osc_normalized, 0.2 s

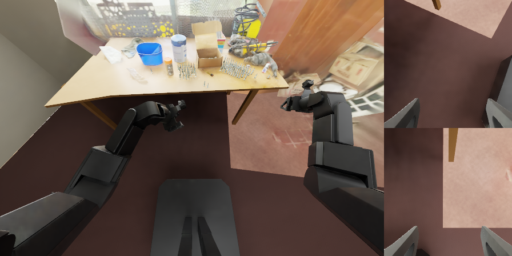R 602 -501 127, 52 -7 -85, -12 -99 0, 63. L 521 85 119, 33 -51 -79, -92 -38 -14, 66. Base. Camera 217 26 568, 50 -1 -87, -1 -100 1

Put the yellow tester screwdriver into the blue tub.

[0.013, 0.000, 0.019, 0.035, -0.021, -0.016, -0.27, -0.060, -0.106, 0.031, 0.047, 0.051, -0.203, -0.18, 0.000, 0.000, 0.000]
